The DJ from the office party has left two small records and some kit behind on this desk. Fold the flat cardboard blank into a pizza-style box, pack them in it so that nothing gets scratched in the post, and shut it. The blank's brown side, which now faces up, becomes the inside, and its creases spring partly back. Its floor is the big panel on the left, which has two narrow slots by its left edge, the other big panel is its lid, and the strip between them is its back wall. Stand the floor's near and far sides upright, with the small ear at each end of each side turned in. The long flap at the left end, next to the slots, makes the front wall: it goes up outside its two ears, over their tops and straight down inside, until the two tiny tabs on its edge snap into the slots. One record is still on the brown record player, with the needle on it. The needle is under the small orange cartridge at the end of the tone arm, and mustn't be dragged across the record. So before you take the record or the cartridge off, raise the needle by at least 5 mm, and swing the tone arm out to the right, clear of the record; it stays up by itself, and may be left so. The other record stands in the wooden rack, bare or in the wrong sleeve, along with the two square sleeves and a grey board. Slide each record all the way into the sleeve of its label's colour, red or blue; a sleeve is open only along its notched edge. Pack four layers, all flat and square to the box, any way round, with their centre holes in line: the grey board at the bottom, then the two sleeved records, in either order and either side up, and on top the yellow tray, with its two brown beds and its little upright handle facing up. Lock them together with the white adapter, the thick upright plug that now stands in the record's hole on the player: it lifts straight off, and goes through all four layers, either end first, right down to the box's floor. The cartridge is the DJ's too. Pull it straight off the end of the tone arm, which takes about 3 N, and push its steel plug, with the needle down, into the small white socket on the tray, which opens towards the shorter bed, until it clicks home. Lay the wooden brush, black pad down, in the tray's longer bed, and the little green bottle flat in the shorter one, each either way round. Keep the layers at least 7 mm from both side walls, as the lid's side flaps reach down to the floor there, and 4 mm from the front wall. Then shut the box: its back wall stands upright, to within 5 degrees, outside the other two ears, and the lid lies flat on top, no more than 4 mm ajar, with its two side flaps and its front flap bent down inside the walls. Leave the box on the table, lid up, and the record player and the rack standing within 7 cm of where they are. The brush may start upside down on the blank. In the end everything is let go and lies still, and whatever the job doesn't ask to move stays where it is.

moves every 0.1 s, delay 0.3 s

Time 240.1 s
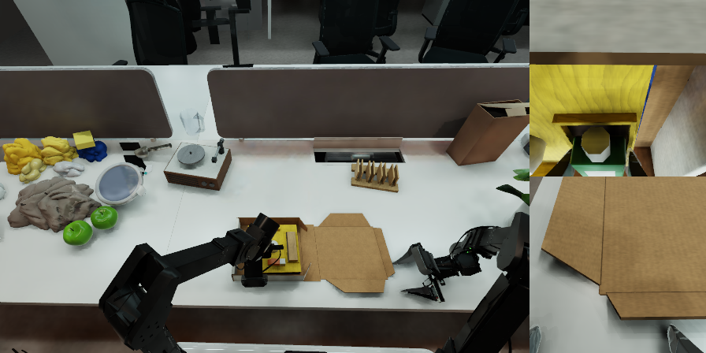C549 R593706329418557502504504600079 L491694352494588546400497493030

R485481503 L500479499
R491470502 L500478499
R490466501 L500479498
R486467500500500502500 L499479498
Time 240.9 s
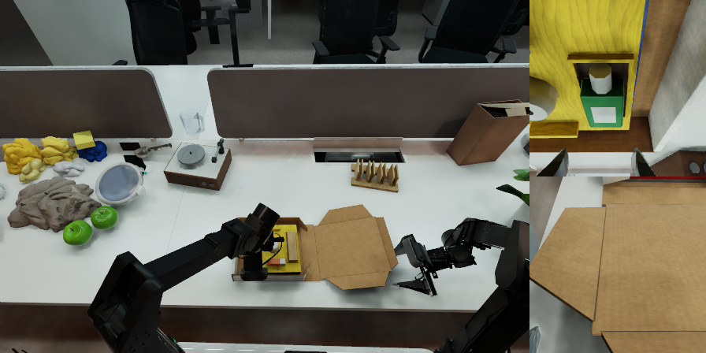C549 R583693330418558502504502600079 L491683353495588547400498492037

R477469501 L510491500500483484500
R478469501 L510490501500483483500
R476472501 L511489501501482483500
R474474502 L511489502501482483500
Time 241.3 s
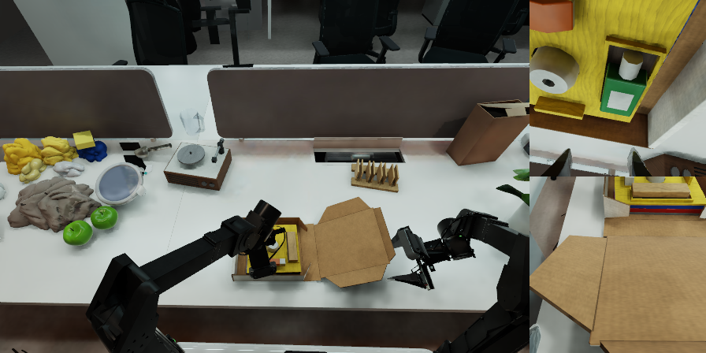C549 R576682329418558501503502600079 L492680354498588547404512474034

R473476503 L512489502500482483500
R473475504 L511488503500483482500
R472478504 L511488502499483482500
R471480504 L511488501499483482500
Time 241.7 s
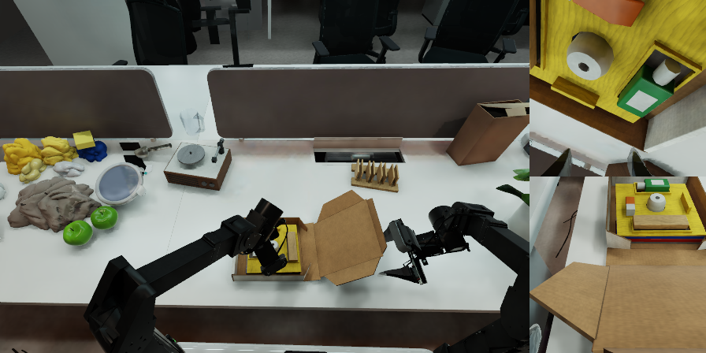C549 R567673329418558501503503600079 L494677354504588548416528454034

R470482505 L512488501499483482500
R469481505501502502500 L512488501499483482500
R467484505502502502500 L511488502498484482500
R468488505502502502500 L510488502498485483500
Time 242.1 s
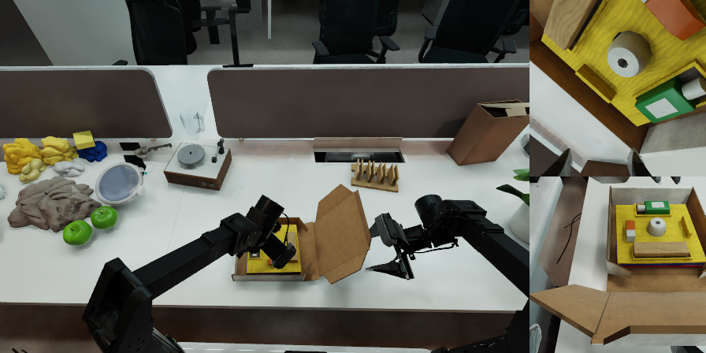C549 R557666329419558500503504600079 L495674354510587549434542438034

R476492505 L509490501499489487500
R481494506 L508491501499491489500
R484495505 L507491501499492490500
R484496505 L507492501499493491500
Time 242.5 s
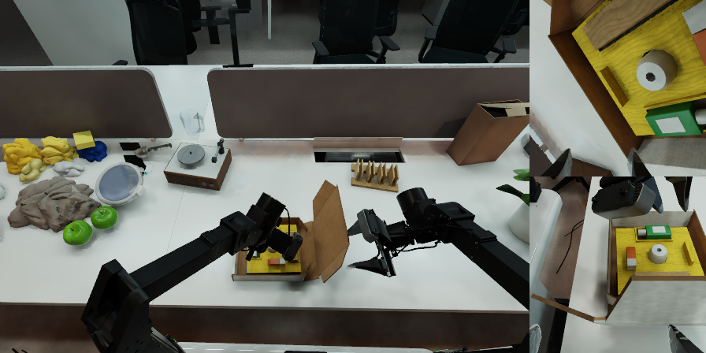C549 R545661329418557500503504600079 L497672354515586549455551427034

R487496505 L506493500500494492500
R489496505 L506493500500495493500
R491496505 L505494500500496493500
R494496505 L504495500500498495500
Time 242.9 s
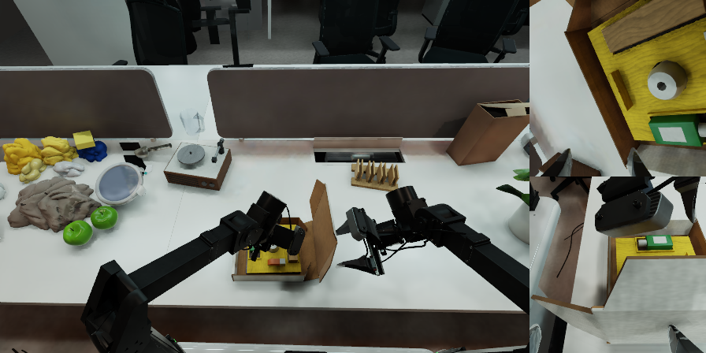C549 R539660329418557500504505600079 L498671354518585550466553422034

R497497505 L506493501499495492500
R498497505503500500500 L507492501498492490500
R499497505503500500500 L508490501498490487500
R499497505503500500500 L506493500499493491500
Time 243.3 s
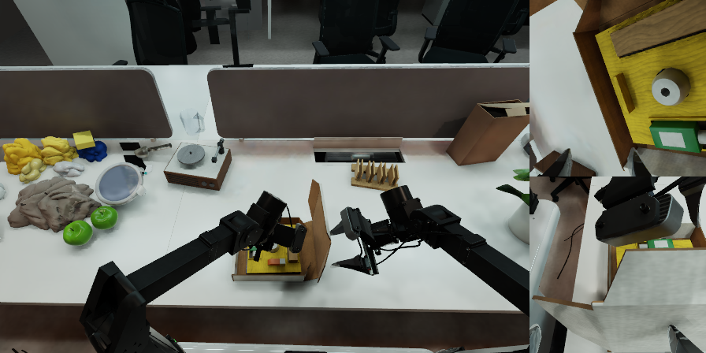C549 R537660329418557500504506600079 L499670354520584551473554421034

R499498505503500500500 L505495500500497494500
R499498504 L504496500500499497500
R499499503 L503496500
R499499502 L503497500
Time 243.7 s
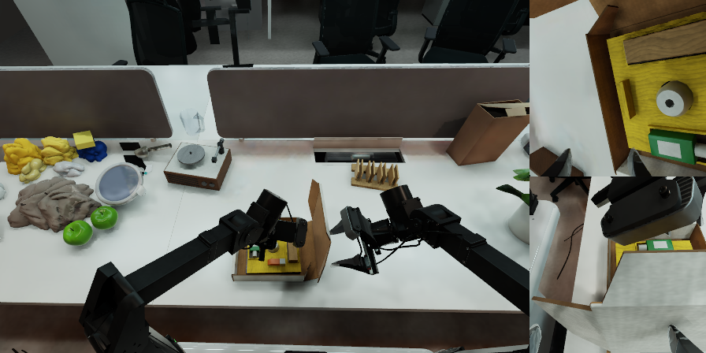C549 R536659329418557501504505600079 L500669354522583551485555418034

L503497500
L502498500
L502498500
hold
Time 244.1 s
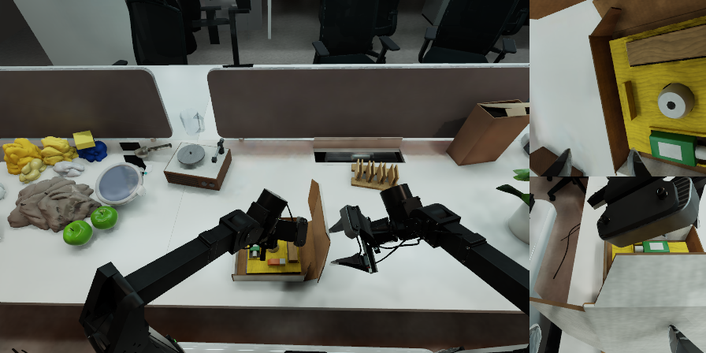C549 R536659330418557502505503600079 L500668354523583551486555418034

hold
L503497499499495494500
L505493500497489488500
L508490500496486484500
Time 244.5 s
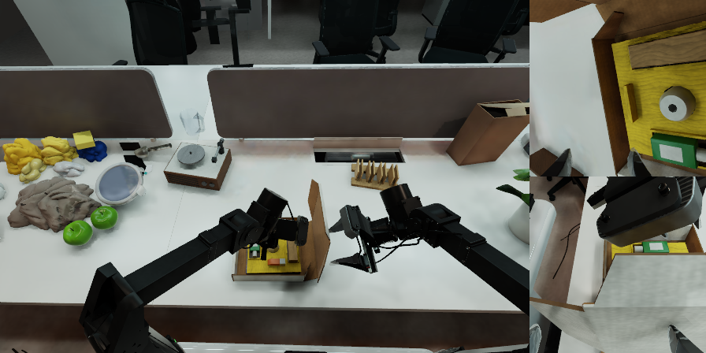C549 R536659330418557502504503600079 L501668354524582551487555418034

L508489501496485483500
L509488501496484483500
L509488502496484483500
L509487501496485483500
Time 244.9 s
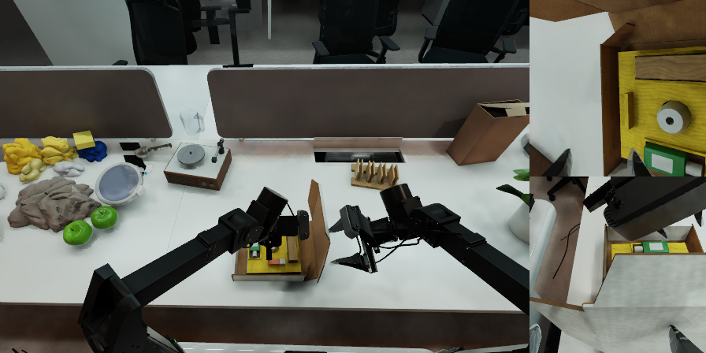C549 R536659330418557502504503600079 L502667353528581551504552415034

L508488501495485483500
L509487501495485483500
L508487501495485483500
L508487501495485483500
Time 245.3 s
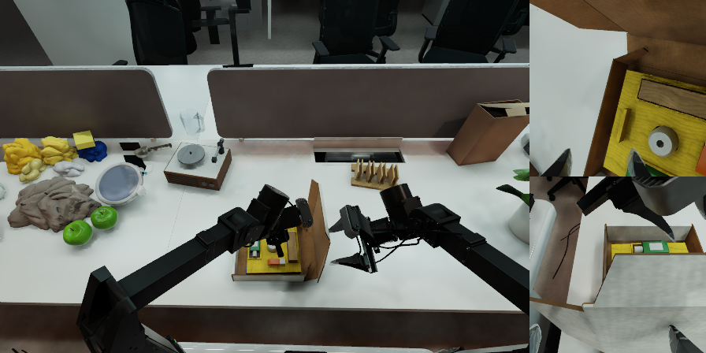C549 R536659330418557502504503600079 L505664353534578553530544415034

L508487501494486482500
L509487501494486482500
L508487500494486482500
L508486501494486482500
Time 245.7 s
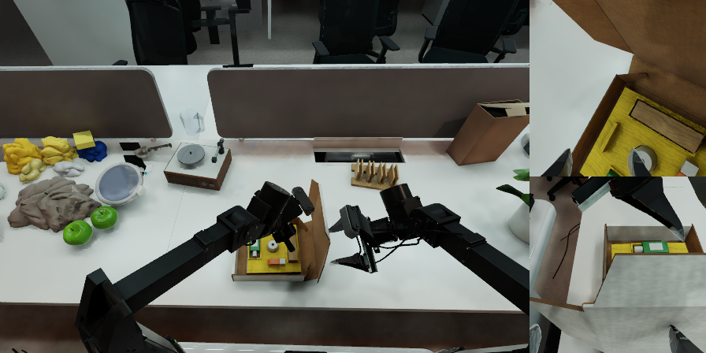C549 R536659330418557502504503600079 L508661352539575554553530420034

L508485500493486482500
L508486500493486483500
L508486500493487483500
L507487500492487483500
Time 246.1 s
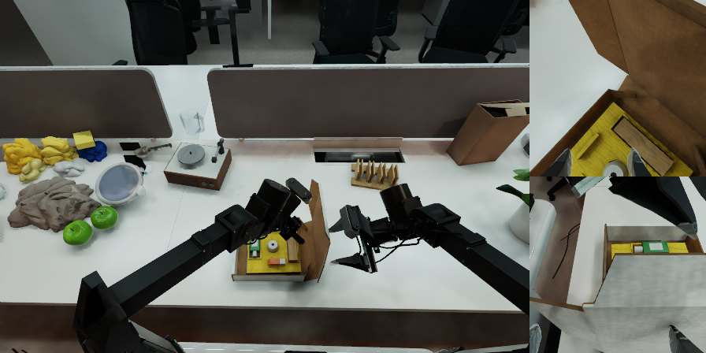C549 R536659330418557502504503600079 L511658350545570555570510429034

L507485500492487482500
L507485500492487482500
L508485500492487482500
L508486500492487482500
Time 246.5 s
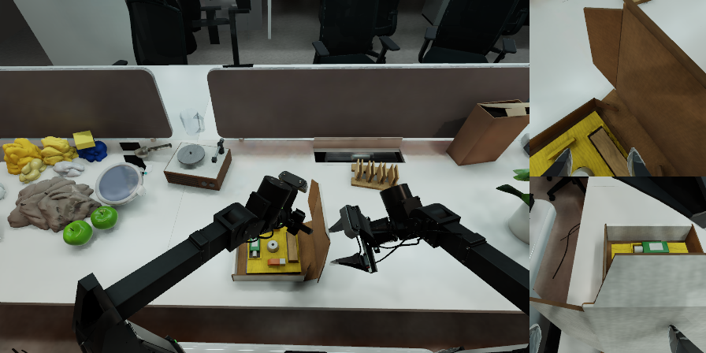C549 R536659330418557502504503600079 L514654349550567556581488442034

L507485499491488483500
L507485499491488483500
L507485499491488483500
L506487498490489483500
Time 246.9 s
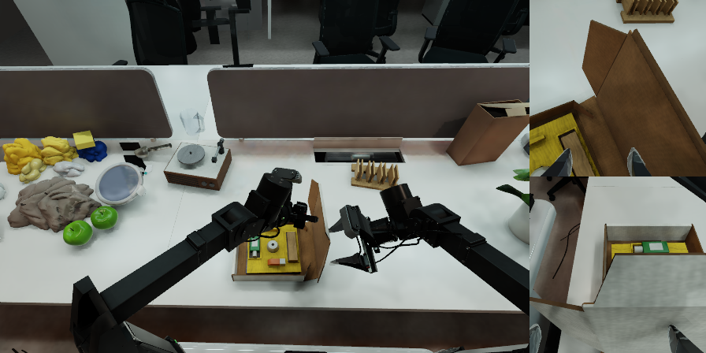C549 R536659330418557502504503600079 L518650348554562557584465458034

L506485499490489482500
L506484499490489482500
L506485499490489483500
L506485498490489483500
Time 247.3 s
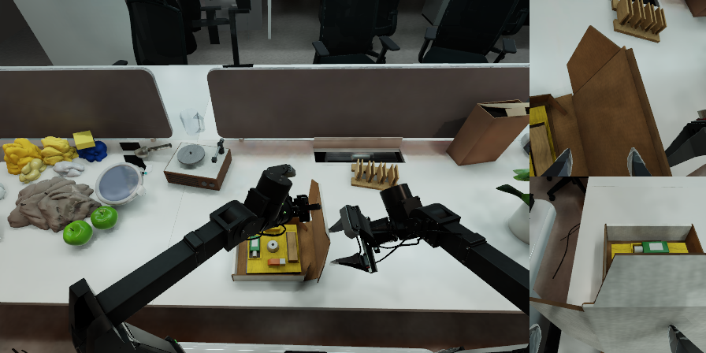C549 R536659330418557502504503600079 L521646346558558557580445476034

L507485498490489483500
L507491502494493488500
L506497505498497494500
L506501507
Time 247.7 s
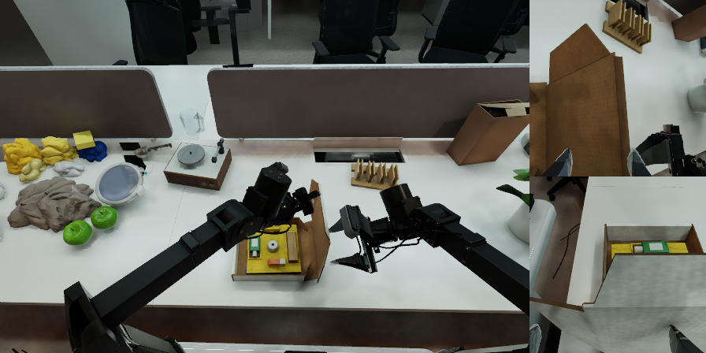C549 R536659330418557502504503600079 L524641345561554558569427495034

L506503507
L506502507
L506502508
L504501506
